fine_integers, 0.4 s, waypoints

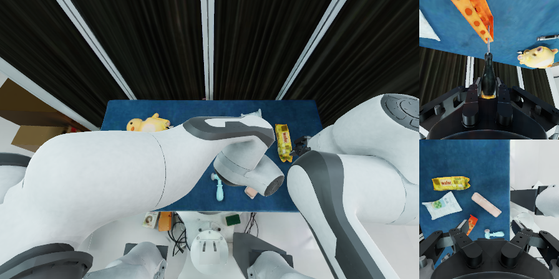R 333 -246 314, 1 0 -100, -100 1 -1, 85. L 506 -17 209, 73 42 -54, -49 87 1, 28. Camera 193 5 829, 39 2 -92, 6 -100 0
33333,-24559,31408,-22008,22314,-175,8496,50593,-1712,20898,-5427,20822,3140,2797

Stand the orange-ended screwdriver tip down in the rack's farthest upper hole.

33333,-24558,31407,-22008,22314,-175,8497,50812,-1730,19219,-5424,20774,3085,28
